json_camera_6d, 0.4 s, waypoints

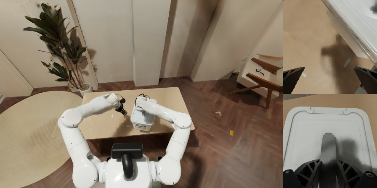R 29 124 1188, 12 21 97, 98 14 -15, 24. L -176 149 1174, 19 41 89, 69 60 -42, 85. Camera 1206, 2 -65 -76
{"right": {"position": [0.029, 0.124, 1.188], "rotation": [0.172, -0.966, 0.192, 0.978, 0.144, -0.152], "gripper": 0.024}, "left": {"position": [-0.176, 0.149, 1.174], "rotation": [0.703, -0.692, 0.168, 0.686, 0.596, -0.417], "gripper": 0.085}}

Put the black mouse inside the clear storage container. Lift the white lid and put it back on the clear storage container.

{"right": {"position": [0.028, 0.122, 1.189], "rotation": [0.170, -0.968, 0.187, 0.978, 0.141, -0.157], "gripper": 0.008}, "left": {"position": [-0.181, 0.150, 1.173], "rotation": [0.700, -0.694, 0.170, 0.689, 0.593, -0.416], "gripper": 0.085}}
